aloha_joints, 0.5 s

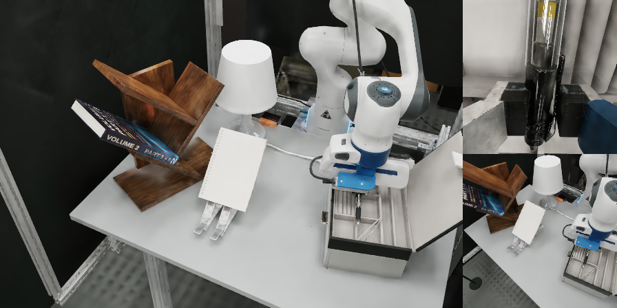R joints 18 0 5 -139 0 139 54, 446 188 113, 0 0 -100, 25 -97 0, 14. Camera 1295 259 919, -68 -33 -66, -44 90 0
[0.306, -0.003, 0.094, -2.427, 0.001, 2.422, 0.934, 0.17]

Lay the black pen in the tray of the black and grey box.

[0.306, -0.002, 0.094, -2.429, 0.000, 2.426, 0.936, 0.37]
